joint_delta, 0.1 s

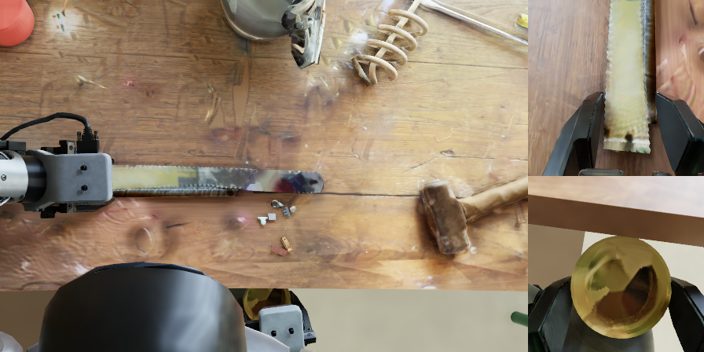R joints 51 -13 22 -8 -3 -14 -2, 30 -134 -54, 69 10 -72, 13 -99 0, 60. L joints -39 74 -62 -25 -32 18 -30, 178 71 11, 4 -66 -75, -100 -5 -1, 38. Camera 147 7 853, 5 -14 -99, 3 -99 15

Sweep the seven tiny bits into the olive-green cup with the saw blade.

R500500500500500500500486 L512499491505503499504482
